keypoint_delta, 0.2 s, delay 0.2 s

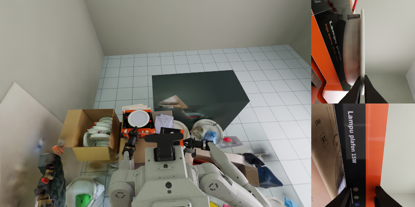R 193 1138 415, -99 0 14, 0 -100 0, 30. L -170 1074 512, 19 13 97, 2 -99 12, 6. Camera 1220, -1 82 57, 100 2 0

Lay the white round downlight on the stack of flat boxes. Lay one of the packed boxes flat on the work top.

R480539495498487448498508448 L500500500500506499500495501
